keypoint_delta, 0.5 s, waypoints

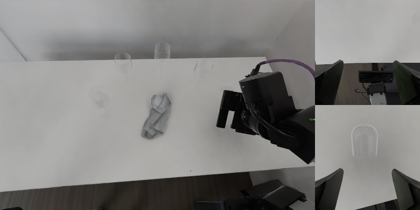R 255 472 210, 15 79 60, 98 -3 -19, 87. L -371 264 198, -3 89 45, 100 0 7, 87. Camera 563, 3 88 48, 100 -4 0

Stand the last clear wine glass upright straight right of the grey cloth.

R499520542477471522487489530 L500500500
